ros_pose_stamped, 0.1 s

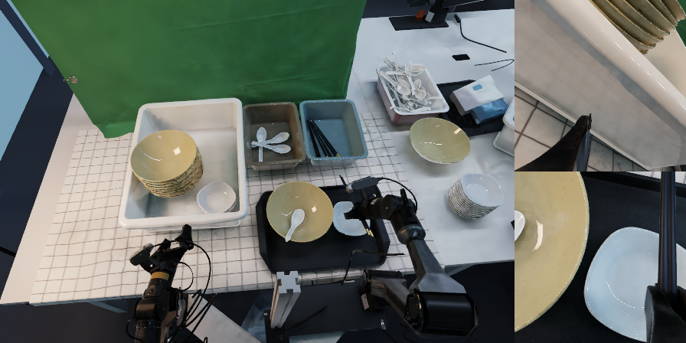R 224 -290 122, 41 10 -91, 23 -97 0, 11. L 175 275 138, 94 -12 -31, 12 -74 66, 100. Camera -159 42 990, 54 -3 -84, -7 -100 -2
right_pose: {position: {x: 0.2239, y: -0.2899, z: 0.1221}, orientation: {x: -0.970, y: -0.111, z: -0.216, w: 0.027}}
right_gripper: {position: 0.0108}
left_pose: {position: {x: 0.1748, y: 0.2747, z: 0.1382}, orientation: {x: 0.767, y: 0.255, z: 0.531, w: 0.256}}
left_gripper: {position: 0.0998}

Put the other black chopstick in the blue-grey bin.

right_pose: {position: {x: 0.2236, y: -0.2904, z: 0.1267}, orientation: {x: -0.970, y: -0.106, z: -0.217, w: 0.029}}
right_gripper: {position: 0.0000}
